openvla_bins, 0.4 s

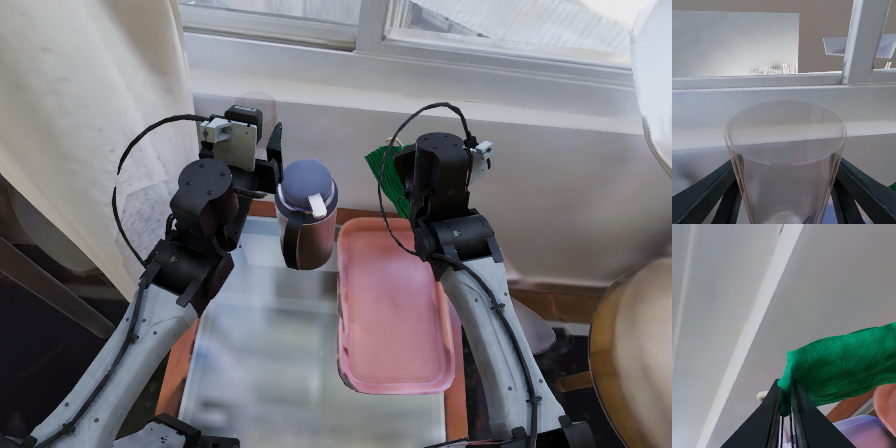R 132 -118 728, 1 -59 81, 38 75 54, 9. L -117 -141 645, 18 -84 51, 98 18 -4, 61. Camera 922, 5 -48 -88

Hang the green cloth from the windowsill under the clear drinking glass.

122 87 141 141 105 144 6 185 98 124 125 143 157 143
